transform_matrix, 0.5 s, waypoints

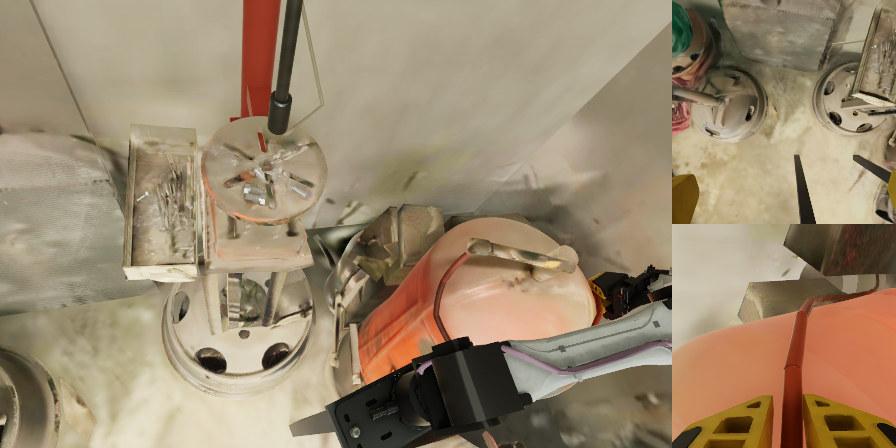R 12 -717 -109, 67 -3 -74, -73 -15 -66, 14. L 280 278 316, 47 2 -88, 2 -100 -1, 94. Camera 48 -12 567, 33 -36 -87, -42 -88 21
right matrix: 0.093 -0.732 0.675 0.012 -0.988 -0.150 -0.027 -0.717 0.121 -0.664 -0.738 -0.109; gripper: 0.014
left matrix: 0.884 0.020 0.468 0.280 0.015 -1.000 0.015 0.278 0.468 -0.007 -0.884 0.316; gripper: 0.094

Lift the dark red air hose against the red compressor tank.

right matrix: 0.161 -0.761 0.629 0.001 -0.985 -0.084 0.150 -0.697 -0.061 -0.644 -0.763 -0.116; gripper: 0.013
left matrix: 0.884 0.020 0.468 0.280 0.015 -1.000 0.015 0.278 0.468 -0.006 -0.884 0.316
